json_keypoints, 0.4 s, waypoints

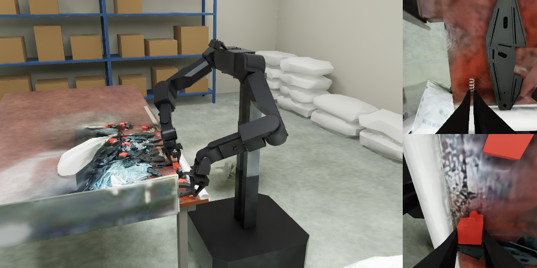R 447 62 27, -18 2 -98, 98 -8 -18, 30. L 444 383 20, 24 -1 -97, -8 -100 -1, 4. Base. Camera 862 1682 796, -31 -89 -34, -95 33 0
{"right": {"points": [467.9, 59.2, 145.2, 422.4, 63.8, 31.5, 471.2, 59.9, 22.7]}, "left": {"points": [415.6, 384.2, 136.7, 442.9, 370.9, 20.0, 444.9, 395.0, 20.2]}, "base": [0.0, 0.0, 0.000]}

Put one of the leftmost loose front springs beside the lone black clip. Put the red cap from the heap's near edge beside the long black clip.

{"right": {"points": [467.9, 57.9, 141.9, 424.9, 61.8, 27.7, 469.4, 58.3, 19.8]}, "left": {"points": [412.3, 381.2, 132.7, 438.6, 369.9, 15.7, 440.3, 389.8, 15.9]}}
